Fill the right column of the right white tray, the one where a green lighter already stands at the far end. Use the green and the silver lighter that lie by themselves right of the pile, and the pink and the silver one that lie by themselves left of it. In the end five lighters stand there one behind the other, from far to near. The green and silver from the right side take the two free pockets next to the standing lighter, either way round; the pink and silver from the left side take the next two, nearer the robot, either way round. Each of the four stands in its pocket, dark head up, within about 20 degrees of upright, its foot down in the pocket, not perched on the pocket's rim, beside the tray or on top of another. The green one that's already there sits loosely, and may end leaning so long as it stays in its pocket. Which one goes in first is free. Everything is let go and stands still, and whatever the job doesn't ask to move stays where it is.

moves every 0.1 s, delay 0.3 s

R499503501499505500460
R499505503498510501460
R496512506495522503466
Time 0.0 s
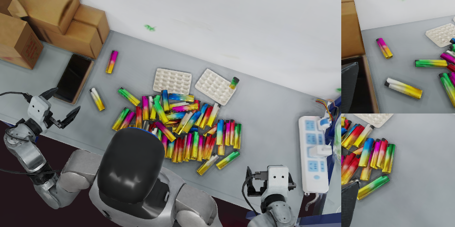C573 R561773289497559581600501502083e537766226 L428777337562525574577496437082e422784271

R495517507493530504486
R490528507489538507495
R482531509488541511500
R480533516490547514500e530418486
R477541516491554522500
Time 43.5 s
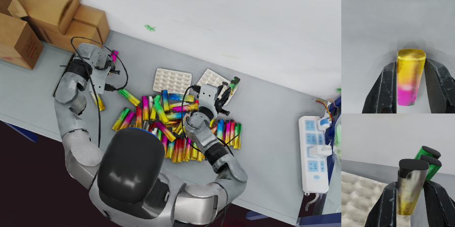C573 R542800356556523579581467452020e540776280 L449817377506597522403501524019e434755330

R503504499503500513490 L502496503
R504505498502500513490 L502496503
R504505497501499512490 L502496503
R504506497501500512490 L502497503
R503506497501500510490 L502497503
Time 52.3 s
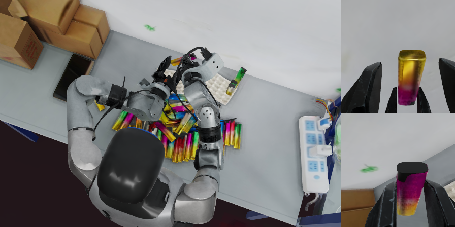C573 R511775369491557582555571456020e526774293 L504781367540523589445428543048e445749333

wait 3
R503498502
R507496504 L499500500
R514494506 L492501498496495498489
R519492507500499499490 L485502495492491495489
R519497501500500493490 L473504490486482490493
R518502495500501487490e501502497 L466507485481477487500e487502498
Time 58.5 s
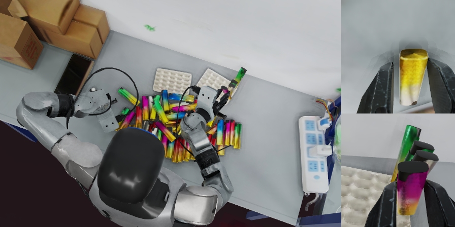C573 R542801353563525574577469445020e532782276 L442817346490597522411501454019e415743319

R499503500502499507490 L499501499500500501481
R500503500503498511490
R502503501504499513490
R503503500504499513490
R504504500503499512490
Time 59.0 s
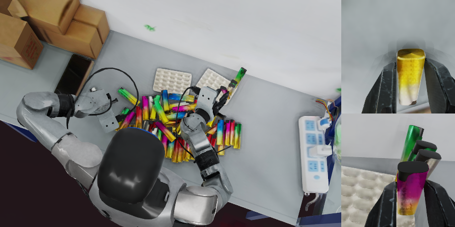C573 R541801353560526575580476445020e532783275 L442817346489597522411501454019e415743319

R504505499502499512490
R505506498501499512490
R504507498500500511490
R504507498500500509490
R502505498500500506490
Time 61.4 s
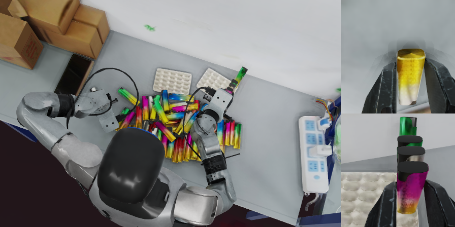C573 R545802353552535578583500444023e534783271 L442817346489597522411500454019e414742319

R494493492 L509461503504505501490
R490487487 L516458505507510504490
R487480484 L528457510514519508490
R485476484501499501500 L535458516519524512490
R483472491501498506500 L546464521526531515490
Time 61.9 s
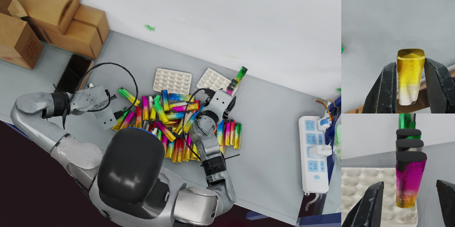C573 R543802350552536577583499444042e534783270 L444805346488596525409499458019e415739319

R481469498501497511500 L552469525530535517490
R478466507501496519500 L558472528535539519490
R473464513501495524500 L560472530537541520490
R469467517500494530500 L561471532538541521490
R467472518499493533500e480495534 L561472531538541521490
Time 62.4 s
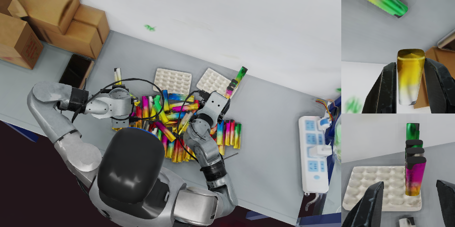C573 R536791348546541579584509447042e533783272 L465791353489578561401484503019e426739327

R466477519499493535500e478493532 L558474528535539520490
R467480519498494535500 L553476526532536519490
R470482518498494532500 L544481522527530515490
R469483517498494530500 L538486518524525513490
R475487514498495525500 L526493513517517508490
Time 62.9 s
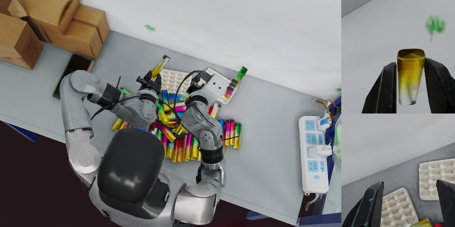C573 R522777356515556582575547454042e527780285 L493782363521541589427446542019e444739334

R479489511499496520500 L518496509512511505490
R487493507499498513500 L508497507507505501490
R492495504500499507500 L505498504504502500490
R494496502501498503500 L503495503503501499490
R495497501 L504493502503501499490
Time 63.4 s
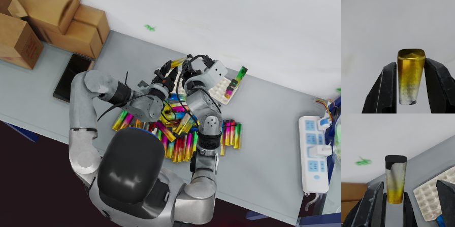C573 R513772362491559580557569456042e523776292 L503782367539527588446429545019e450739334

R495497501 L503492502503501499490
R495497501 L503493502503501499490
R495497501 L503492502503501498490
R495497501 L503492503503501498490
R495497501 L503492503
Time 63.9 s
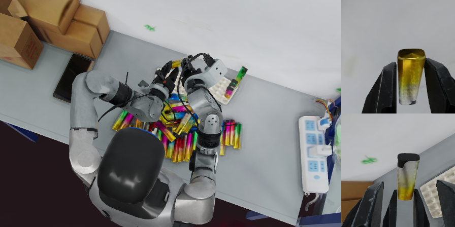C573 R512772362489558581556571456042e523776292 L503783367539526588447428545019e450740334

R495497501 L502493503
R496498500 L502493503
R496498500 L502493503
R497498500 L502492503
R497498500 L502492503
R496498500 L502492503
R496498500 L502492503
R497498500 L502492502
R497498500 L502493502
R497498500 L502495502
R496498500 L502495502
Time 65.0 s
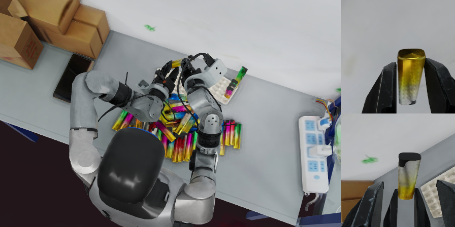C573 R512772362488558581556571457042e523776292 L503782367540525588447428545019e450740334

R496498500 L501495501
R497498501 L501496501
R498498501 L502496501
R498498500 L502496501
R498498500 L502496501
R498499500 L502496501
R498499500 L502496501
R498499501 L502496501
R498500502500501500500 L502496501
R498502506 L502496500
R499504509499502499500 L501497500
R500507512
R500508513500502498500
R499508512
R499506511
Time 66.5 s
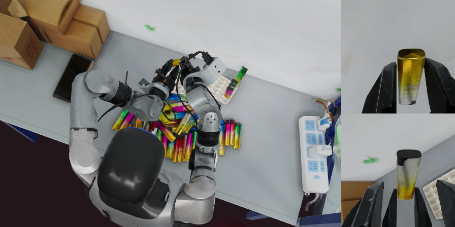C573 R511773365489558580555571456042e522775293 L504781367540524588446428544019e450739334

R499503507500500499460
R499501505500500499460 Le504495500
R499499502500500499473 Le504495500
R500501501500501499481
R500502500500501499482
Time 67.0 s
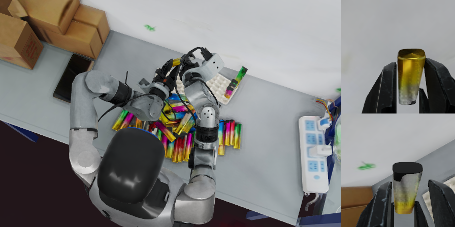C573 R511775368489558581555571456020e522775294 L504781367541523588446428544019e450739334

R501502500500501499482
R501501500 L501500499499500500531
R501501500 L501500499499500500531
L501501500499500500525
L499502500499499501506
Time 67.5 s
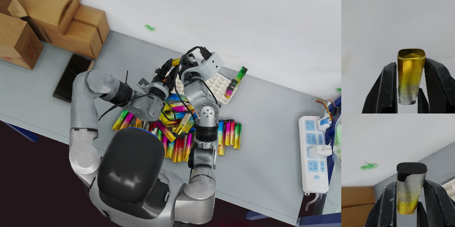C573 R510775369489558581555571456020e522774294 L503781368540523589446428544024e451738334

L499502500
L499502500
L498502501
L498502501
L498502501
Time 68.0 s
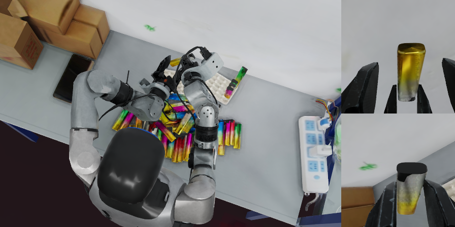C573 R511775368490558581555570456020e522774294 L504780367540523588446429544049e451738334

R504498502 L498502501
R508496504 L498502501
R513494506 L491502498496495498500
R518492507500500499490 L484503495492490496500
R519496501500500493490 L473504490485482492500
R518501494500501488490 L466505485480477489500
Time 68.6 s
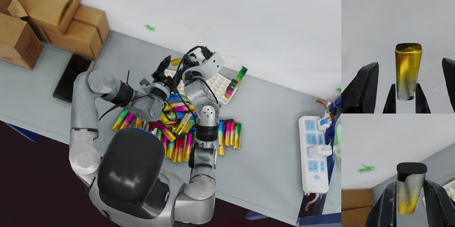C573 R513775369492559580556570455020e523774294 L504780367540523589445429543049e450738334

R519508484501503479490e501511488 L458505482476472486500
R521512478502504472490e500517481 L456506479475470484500
R525515472503506465490 L457506478475470484500
R525514469503505461490 L460506478476472485500
R526515468503506459490 L468505482480478488500
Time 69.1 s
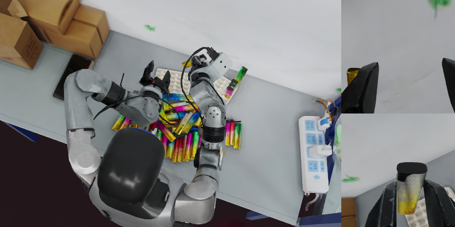C573 R521778366506559580567557453020e527775291 L488780363513542590420451535049e444737333

R525514469503505459490 L476505485484483491500
R524516474503505462490 L486505490490491495500
R525516478504505464490 L494504494494496498500
R522516485504504471490 L498503496e504491499
R520517490503503476490 L499503498e506489500
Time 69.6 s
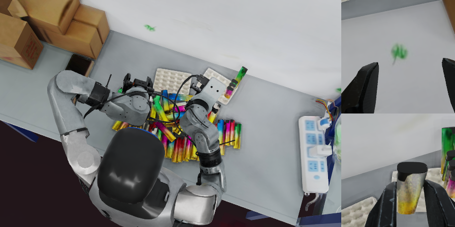C573 R532788351543544579584512448020e529783277 L475781357495563577405473516049e436734331

R515514497502502486490 L498505497
R512511500501502492490 L496508497497499501500
R509506501501502496490 L498506497
R508504500500502497490 L498504498e505493500
R506501500 L498504498e505493500
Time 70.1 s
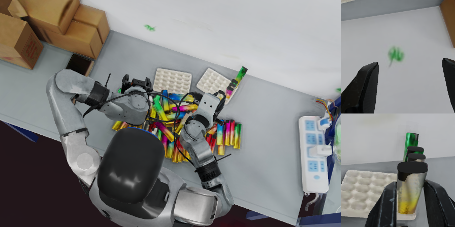C573 R538795348555527579583490446020e532784269 L475781357495564576405474516049e436731331

R505501499 L497505498
R504500499 L496508497
R504499499 L498506497
R504499499 L499505498
R504499499 L498505498
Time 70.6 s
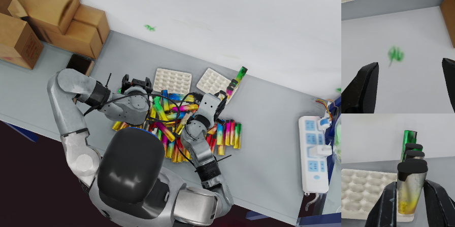C573 R539796348556526579583488445020e532784269 L475780357495564577405474516049e438729331

R504499499 L498505498
R504499499 L498505498
R504499499 L498505498
R504500499 L498504498
R503500500 L498505498
R502501499 L498505498
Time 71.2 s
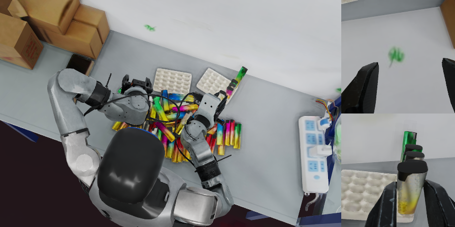C573 R539796348556526579583488445020e532784269 L475781357495564577405474516049e438729331

R502501499 L498504498
R502501499 L498504498
L498505498
R502501499 L498504498
L498504498
L498504498
L498504498
L498504498
L498504498
L498503499
L499502499
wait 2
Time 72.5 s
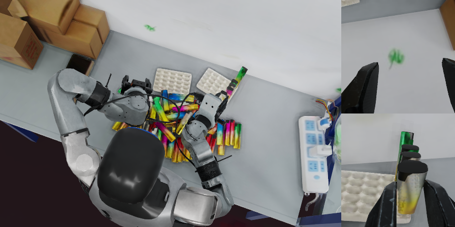C573 R540796348557526578582488444020e532784269 L474781356495565576405474516049e438729331

R500501502499500499490
R499502503497500497490
R498505505495500494490
R496506507493500492490
R496508507492499491490
R496508507492499491490
R496508505494499494490
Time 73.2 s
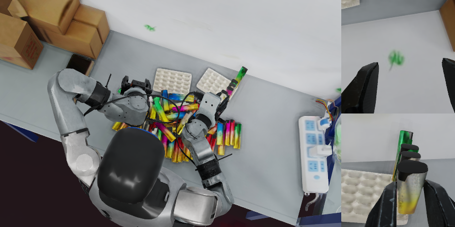C573 R540797349559526577581480445020e532784270 L474782356495565576405474516049e438729331

R497506503497500496490
R497504502
R497503502
R496503501
R495503500500499501490
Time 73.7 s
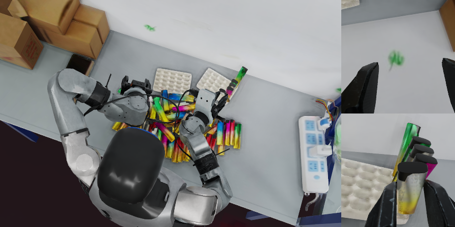C573 R540800350561526575579469446020e531783273 L474782356495565576405474516049e438729331

R495503500500499503490
R495502500501499503490
R496502500502499507490
R498502500503499510490
R499502501504498513490
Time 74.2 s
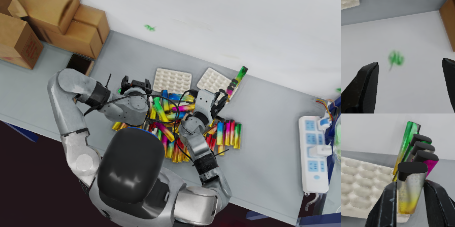C573 R540801350561525575579470446020e531784273 L474782356495565576405474516049e438729331

R500502501504498514490
R502503500503499513490
R503504499502499512490
R503505499502499512490
R503505498501499512490
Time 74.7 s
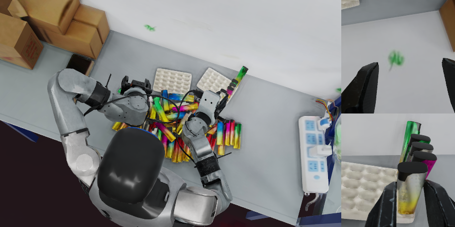C573 R541800350557529577582485445020e531784271 L474782356495565576405474516049e438729331

R503506498500499510490
R502507498499499508490
R500504499500499505490
R499501500500500503490
hold
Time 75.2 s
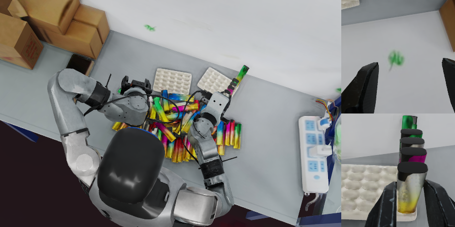C573 R543802350552534578584498446020e532784269 L474782356495565576405474516049e438729331

hold
R498501500
R498501500
R498501500
R498501500
R498501500
R498501500
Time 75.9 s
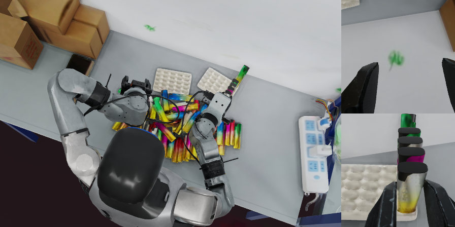C573 R543802350551535578584500445020e533784269 L474782356495565576405474516049e438729331

hold
R499500500500499501523
R499500500500499500523
R500500500500500500519
hold
hold
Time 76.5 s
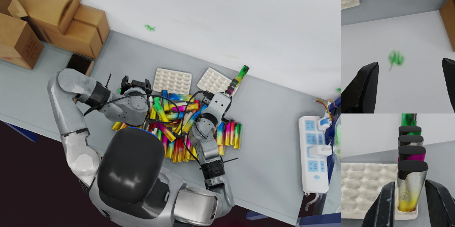C573 R542802350550536578584500446039e533784268 L474782356495565576405474516049e438729331

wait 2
R500498500
R499497499
R495492493
R491488487
R489480479
R490474475
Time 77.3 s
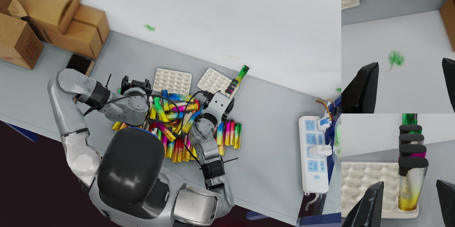C573 R542801349551536578584500445042e533784267 L474782356495565576405474516049e438729331

R494470476
R498469479
R503473483
R505477485
R504485489
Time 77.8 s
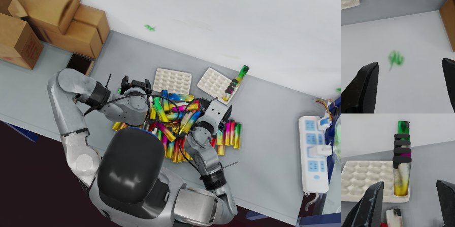C573 R539791340551536579584500446042e535784263 L474782356495565576405474516049e438729331

R503490492
R502497496
R503500497
R502501498
R502501499
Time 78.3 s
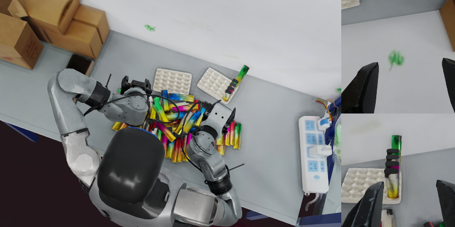C573 R540784336550535579584501446042e537782261 L474782356495565576405474516049e438729331

hold
R502501499
R502501499
hold
hold
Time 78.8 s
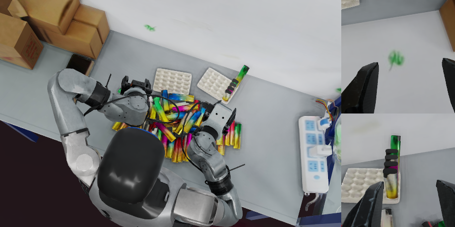C573 R540784336550535579584501446042e537782261 L474782356495565576405474516049e438729331

hold
hold
hold
hold
hold
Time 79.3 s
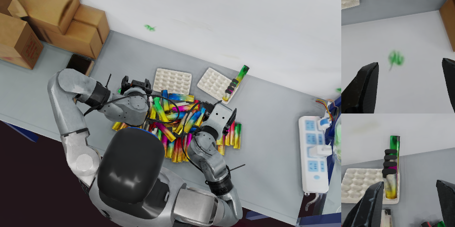C573 R541784336550535579584501446042e537782261 L474782356495565576405474516049e438729331

hold
hold
hold
hold
hold
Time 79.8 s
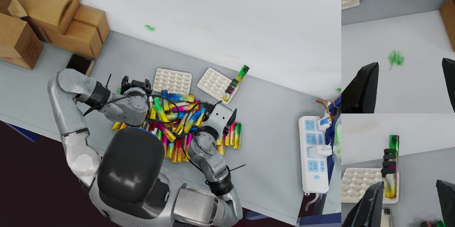C573 R541784336551536579584500446042e538782261 L474782356495565576405474516049e438729331

done
